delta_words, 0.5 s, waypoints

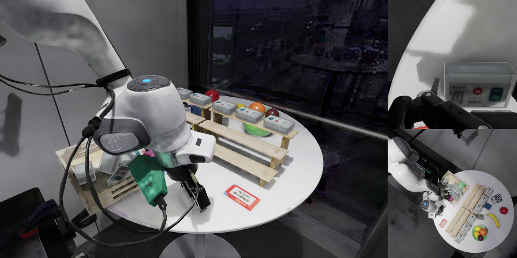R -5 441 414, 21 97 13, -49 -1 87, 83. Camera 453, -1 49 87, 100 1 0

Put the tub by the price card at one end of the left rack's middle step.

R tipaway 0 close 46
